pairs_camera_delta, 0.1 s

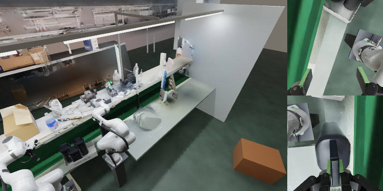R -486 316 1632, -4 78 63, -66 -49 57, 17. L -995 575 1250, 7 72 69, 90 26 -35, 91. Camera 1635, 0 -80 -60

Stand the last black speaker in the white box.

R: position x=-17 y=+15 z=-23 rotation rx=+1.7 ry=+3.1 rz=+1.7 grip=-17 | L: position x=+0 y=+0 z=+0 grip=+1
